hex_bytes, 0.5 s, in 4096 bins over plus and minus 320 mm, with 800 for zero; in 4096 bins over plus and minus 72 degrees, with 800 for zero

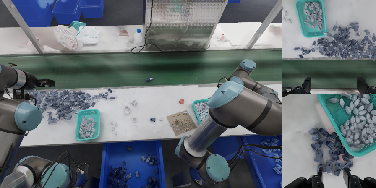R 592 934 598, 0 100 0, -93 0 36, 43. L -467 618 450, -1 88 48, -100 1 -4, 87. Camera 1047, 1 84 55, 100 -1 0

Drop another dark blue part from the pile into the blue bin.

7FF7E08038017FD80A836800800800800800800002
